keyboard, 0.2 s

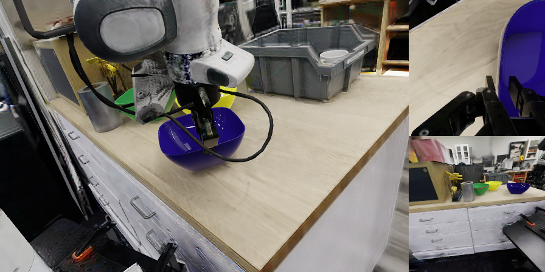R -49 262 444, -8 96 26, -18 -27 95, 24. Camera 356, -10 48 87, 98 20 0

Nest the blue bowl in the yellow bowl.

-
